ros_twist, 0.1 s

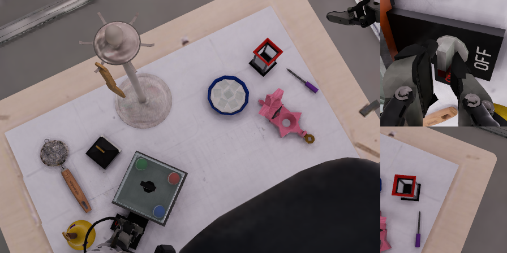R 459 -441 313, 75 31 -58, 40 -91 3, 121. L 248 166 37, 27 -32 -91, -58 70 -42, 10. Camera 195 35 1134, 19 -10 -98, -45 -89 0

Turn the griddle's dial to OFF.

right_twist: {linear: {x: 0.000, y: 0.000, z: 0.000}, angular: {x: 0.00, y: 0.00, z: 0.00}}
right_gripper: {position: 0.121}
left_twist: {linear: {x: 0.000, y: 0.000, z: 0.000}, angular: {x: -0.47, y: 0.56, z: 1.59}}
left_gripper: {position: 0.003}
